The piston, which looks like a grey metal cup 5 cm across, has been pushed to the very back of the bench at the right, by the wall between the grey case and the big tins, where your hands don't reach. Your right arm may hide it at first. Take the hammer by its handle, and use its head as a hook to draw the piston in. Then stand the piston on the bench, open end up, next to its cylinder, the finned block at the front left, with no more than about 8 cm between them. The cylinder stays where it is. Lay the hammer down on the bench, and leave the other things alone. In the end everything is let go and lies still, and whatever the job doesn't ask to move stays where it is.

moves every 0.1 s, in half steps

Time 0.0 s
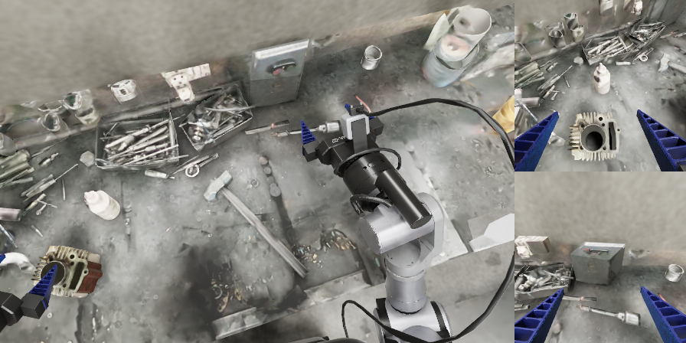C570 R534666347464526590593498537104e575689240 L392668268515557581598500482103e400634151

R492508488500498500500
R485514476498496500500
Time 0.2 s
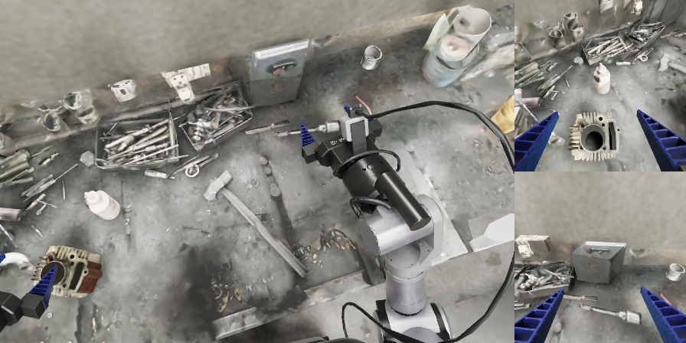C570 R533667346464526590593498537104e575689239 L392668268515557581598500481103e400634151

R469532448496490499491e535506463
R457544427497484497491e545508445
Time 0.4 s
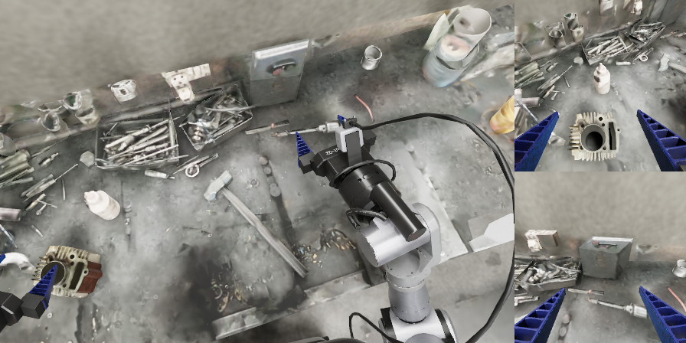C570 R530669342462526588592499540100e578690236 L392668268515557581598500481103e400634151

R450556413495482495488
R445556409495482497492
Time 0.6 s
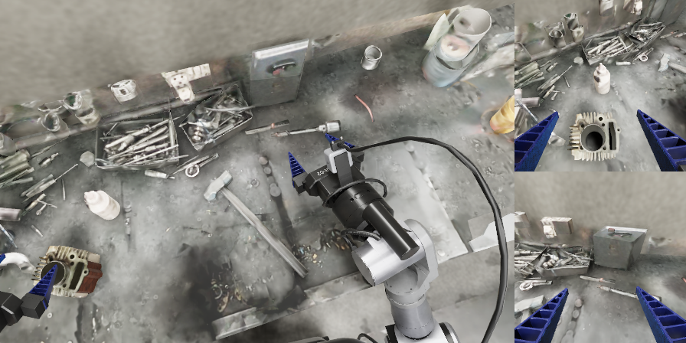C570 R524676331455529584588498548090e581691227 L392668268515557581598500481103e400634151

R443558407494482499489e529502427
R445558407494482499492e536496430
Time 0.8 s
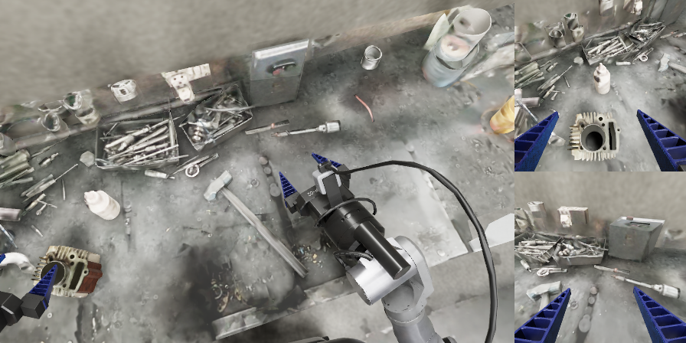C570 R519681324451530582586499552085e583692221 L392668268515557581598500481103e400634151

R446560406495480497489
R446558406495480497492
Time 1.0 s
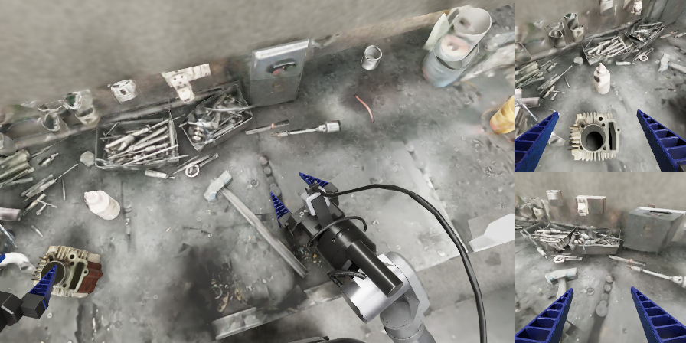C570 R514687314446532578582499558078e585691213 L392668268515557581598500481103e400634151

R447556408495482497489
R448554412494484499492
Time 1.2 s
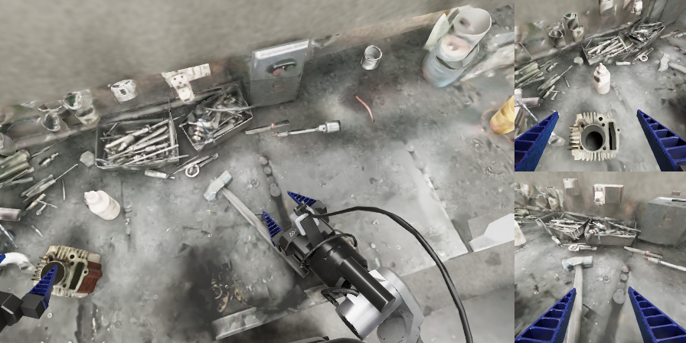C570 R507694302440535572577498564070e587690205 L392668268515557581598500481103e400634151

R457546427494486499492e515488460
R464538441494488499495e518488475
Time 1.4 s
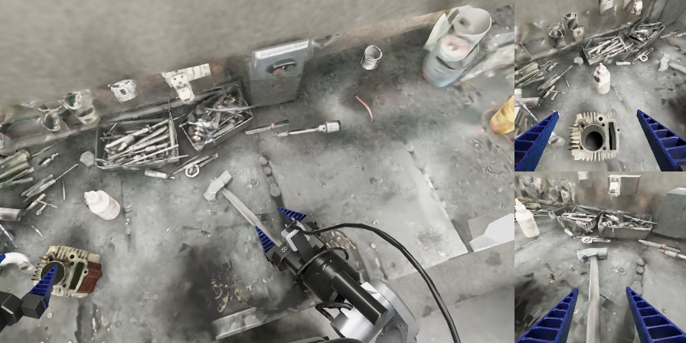C570 R503698295437536569573499568065e588689201 L392668268515557581598500481103e400634151

R478526460496492499500
R487516475
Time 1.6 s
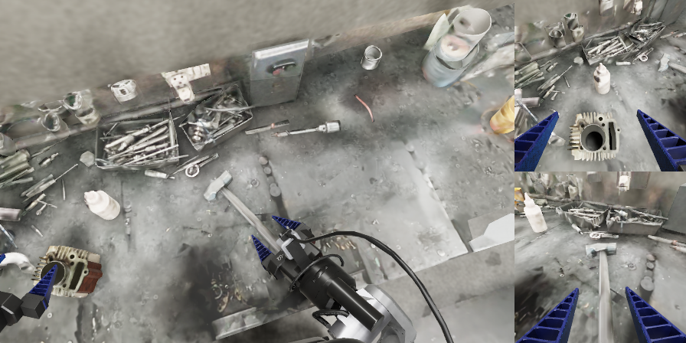C570 R501700292435537567572500569064e588688199 L392668268515557581598500481103e400634151

R494508490
R497504495
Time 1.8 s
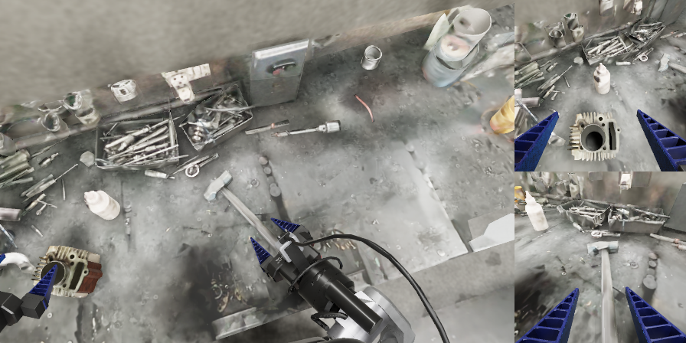C570 R500701291435537567572500570064e588688198 L392668268515557581598500481103e400634151

hold
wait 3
R507516497498498498500
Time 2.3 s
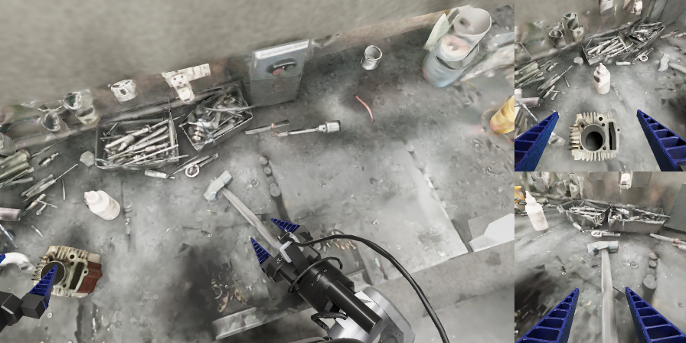C570 R500701291435537567572500570064e588688198 L392668268515557581598500481103e400634151

R513532495
R526556494495500495500
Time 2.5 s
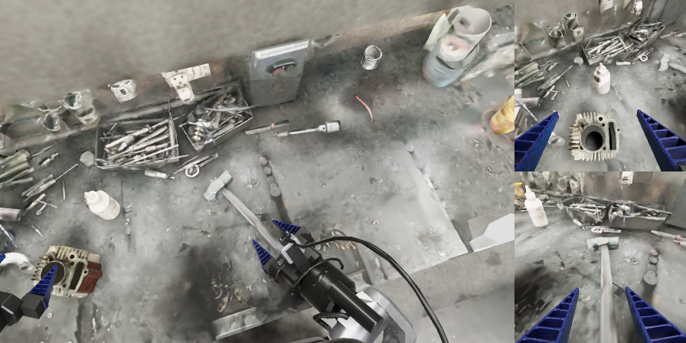C570 R501704290435538566571500570064e590687197 L392668268515557581598500481103e400634151

R531572491494500492500
R524566493495500495500
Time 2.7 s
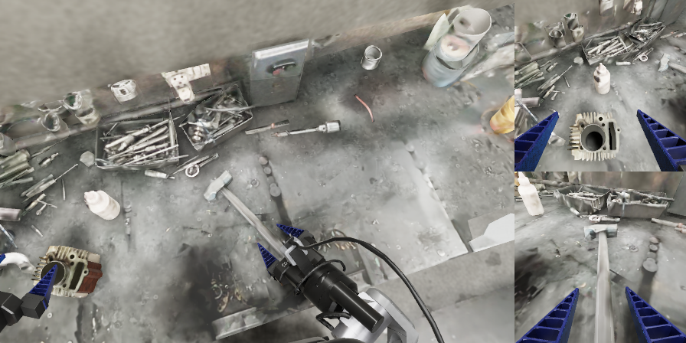C570 R504711289436541565571500570064e593685196 L392668268515557581598500481103e400634151

R516554493
R509540496
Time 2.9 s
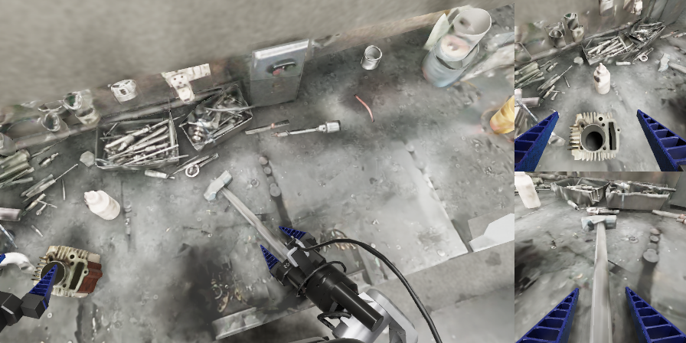C570 R506717289436542565571500570064e595684195 L392668268515557581598500481103e400634151

R505532495
R500516498498500500460
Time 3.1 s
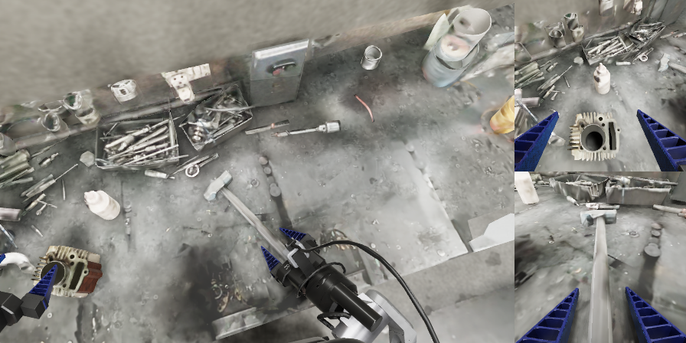C570 R506720288436542565571500570056e595684194 L392668268515557581598500481103e400634151

R500506498498500500460
R500500500500500500460
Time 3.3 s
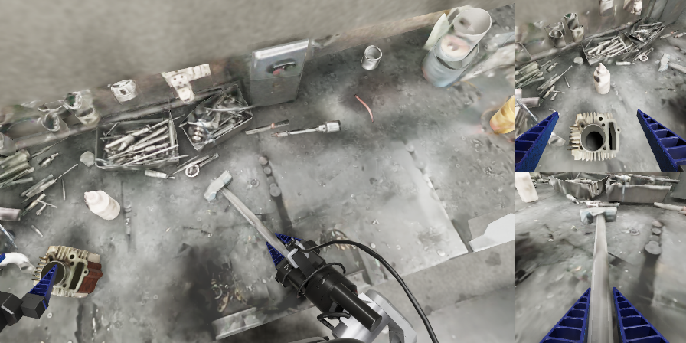C570 R506720288436542564571500570027e595684194 L392668268515557581598500481103e400634151

R500500500500500500470
R500500500500500500477
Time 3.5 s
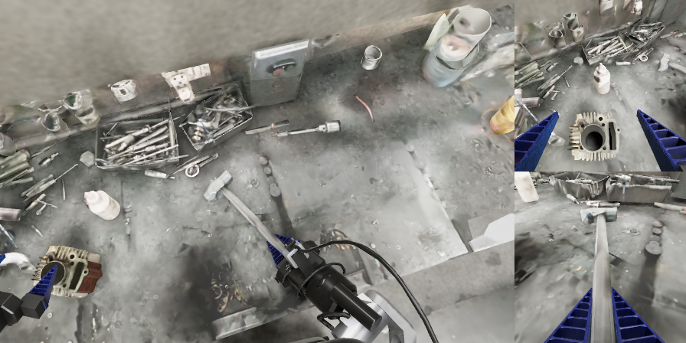C570 R506720288436542564571500570024e595684194 L392668268515557581598500481103e400634151

R500500500500500500477
R500500500500500500477
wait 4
R498484508
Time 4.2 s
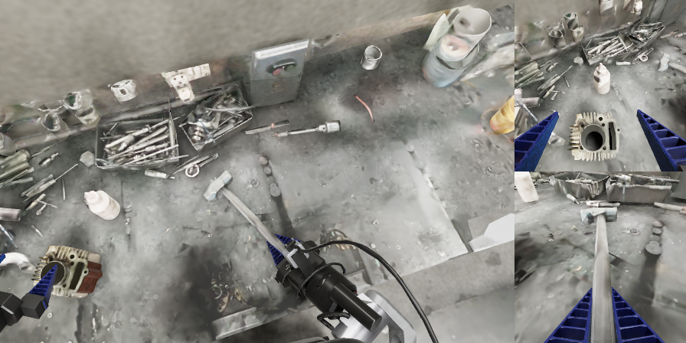C570 R506720288436543564571500570024e595684194 L392668268515557581598500481103e400634151

R499466514500504500490
R505434534502510500490
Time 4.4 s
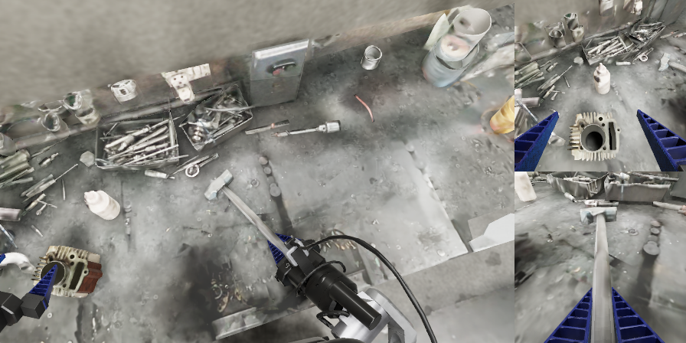C570 R507719289438545564572500570024e594685195 L392668268515557581598500481103e400634151

R510408554502512502490
R539416579505520503490
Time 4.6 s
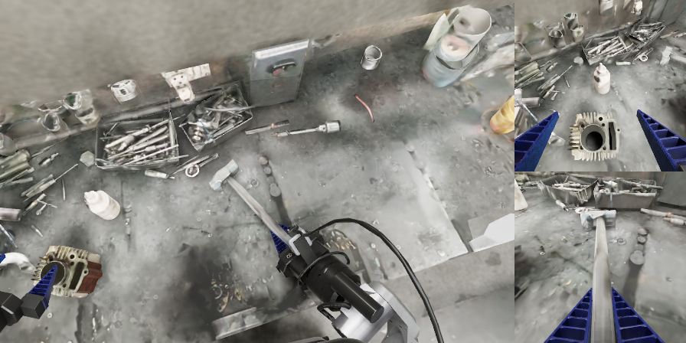C570 R510711295442546568576501565024e591687199 L392668268515557581598500481103e400634151

R563432592507528504490
R584450591504532501490
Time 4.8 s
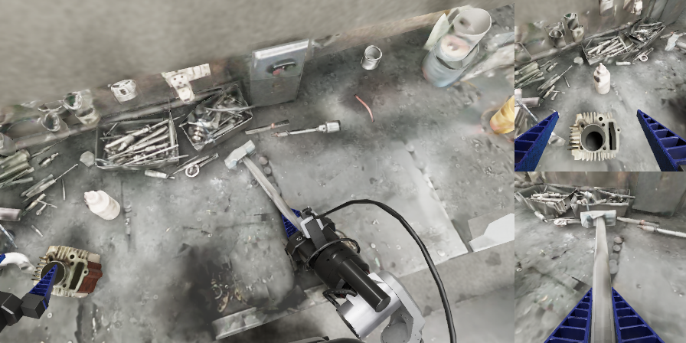C570 R518707304451546574583500556024e589689203 L392668268515557581598500481103e400634151

R589450588504532501490
R597448580504530501490
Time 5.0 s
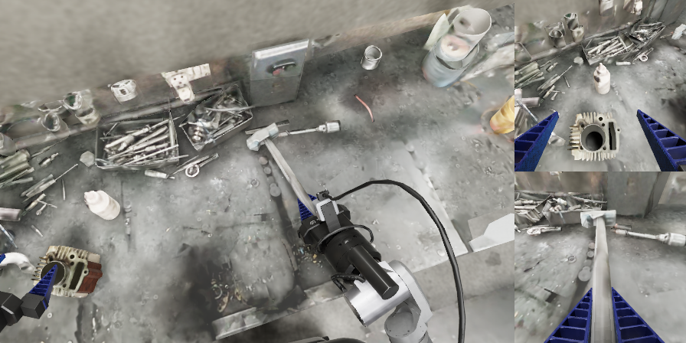C570 R528703312460547579589500546024e588690207 L392668268515557581598500481103e400634151

R602450573502530500490e516498549
R603448571500530500490
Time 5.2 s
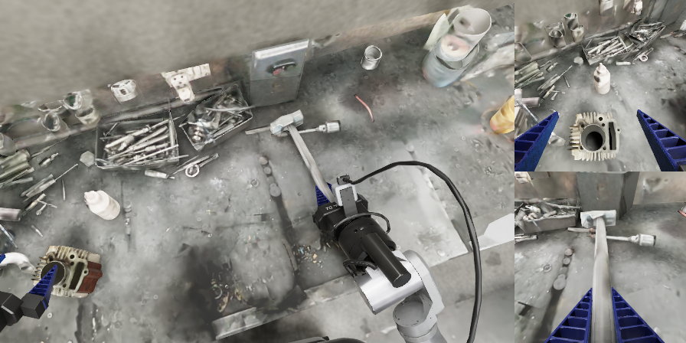C570 R539700319469548582594501535024e590689212 L392668268515557581598500481103e400634151

R596442573500528500490
R582436582498524498490
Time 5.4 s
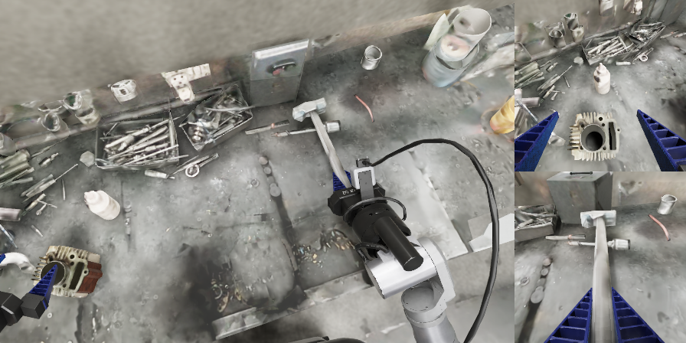C570 R549696326478551583597500526024e591688220 L392668268515557581598500481103e400634151

R570432590495520497490
R548432585496514499490
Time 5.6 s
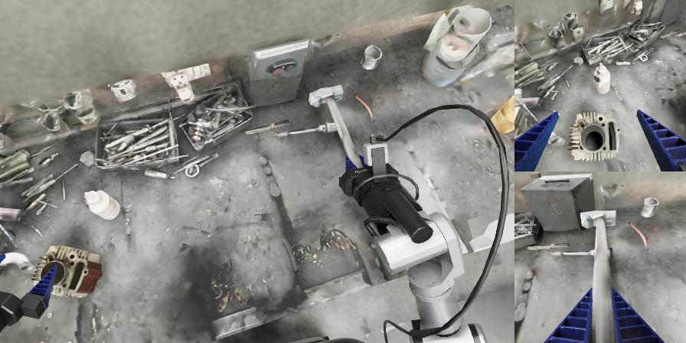C570 R555691335484554582598500520024e591686232 L392668268515557581598500481103e400634151

R538440574496512499490
R521458550498508500490
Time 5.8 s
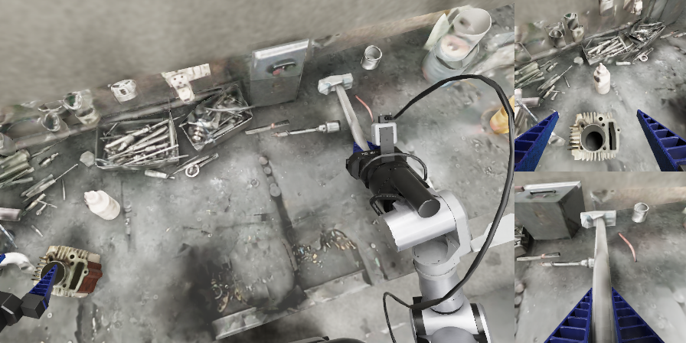C570 R559687341487557581599500516024e591683241 L392668268515557581598500481103e400634151

R513466534
R504478517
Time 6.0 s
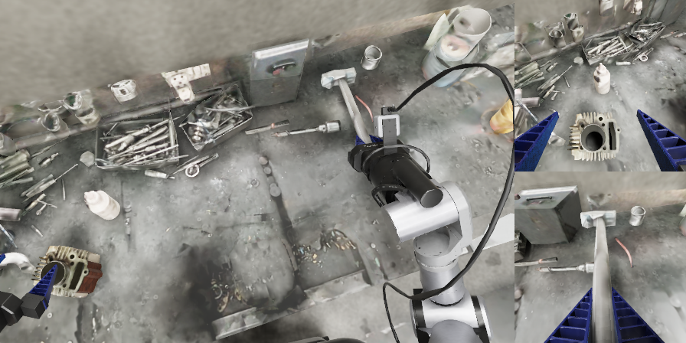C570 R560685343488557581599500515024e591682244 L392668268515557581598500481103e400634151

R504484511
R501486506
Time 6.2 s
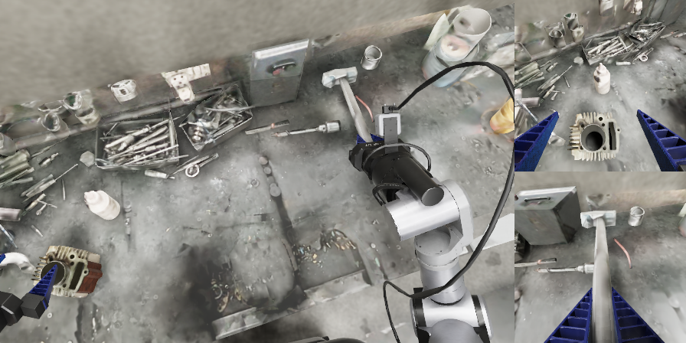C570 R560685343488557581599500515024e591681244 L392668268515557581598500481103e400634151

R501484506
R499484506
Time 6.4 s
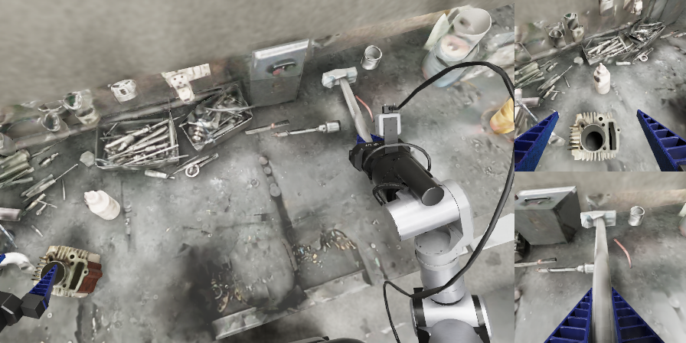C570 R560685343488557581599500515024e591681244 L392668268515557581598500481103e400634151

R499484506
R499488504
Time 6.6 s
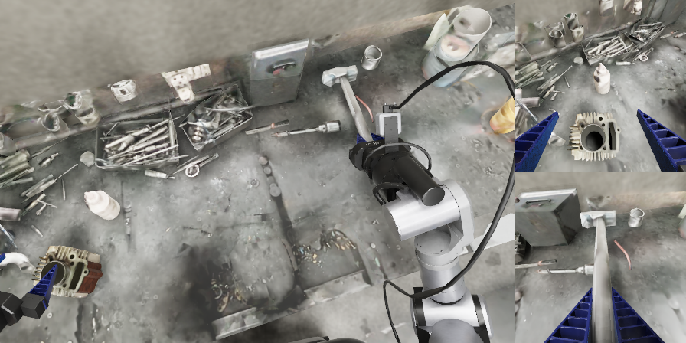C570 R560684344488556582599500515024e591681244 L392668268515557581598500481103e400634151

R501492504
R502496502
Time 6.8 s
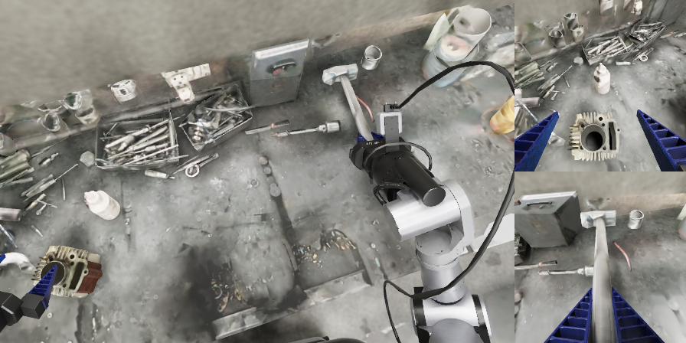C570 R560684344488556582599500515024e591681244 L392668268515557581598500481103e400634151

hold
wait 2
R509502512500498500490
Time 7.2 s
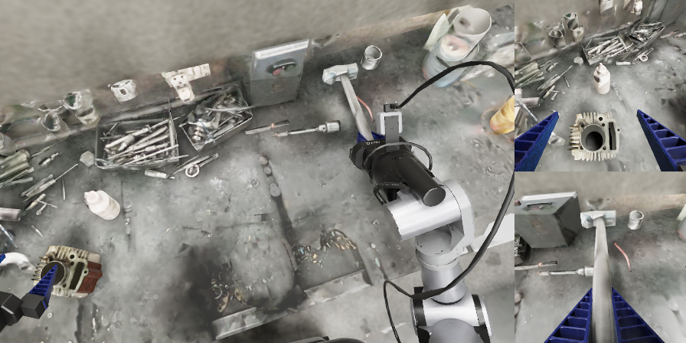C570 R560683344487556582599500516024e592681244 L392668268515557581598500481103e400634151

R518506527500496500490
R543518555502492502490
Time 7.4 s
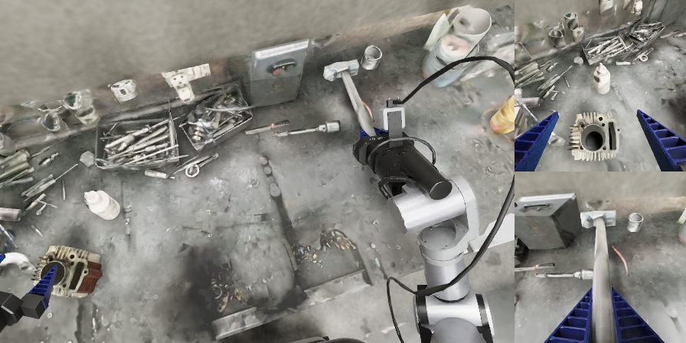C570 R562684349485555582598500519024e593680245 L392668268515557581598500481103e400634151

R558526577502486502490
R575532587502488500490
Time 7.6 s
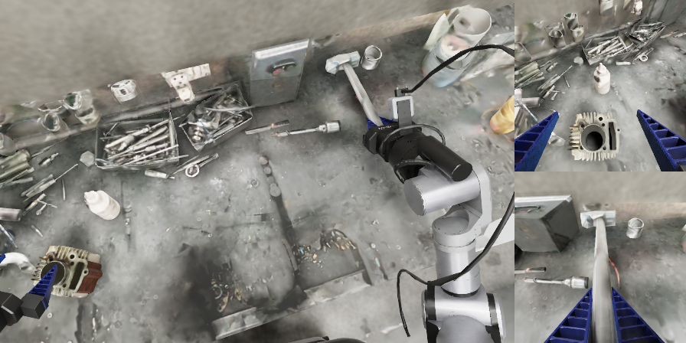C570 R569687357479554582597499525024e596677247 L392668268515557581598500481103e400634151

R574532589502488502490
R561528573502490502490
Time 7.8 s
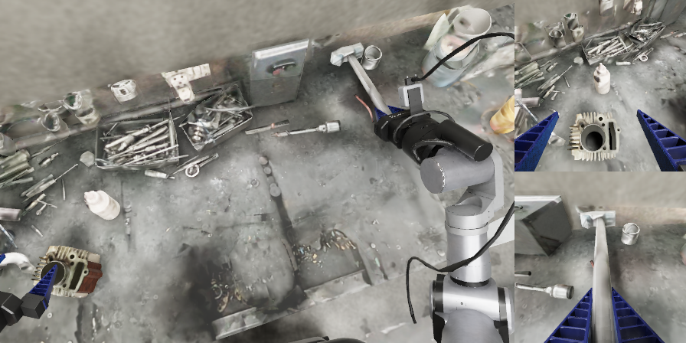C570 R576690366475553581595499530024e598673250 L392668268515557581598500481103e400634151

R552522561502492502490
R530514540499494504490
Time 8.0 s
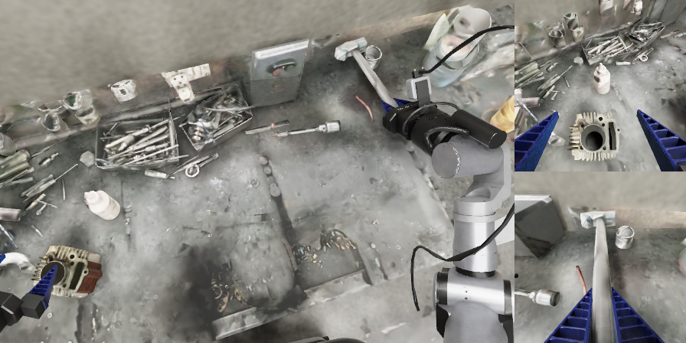C570 R580692372472552581594499533024e599670253 L392668268515557581598500481103e400634151

R521508525
R506502512
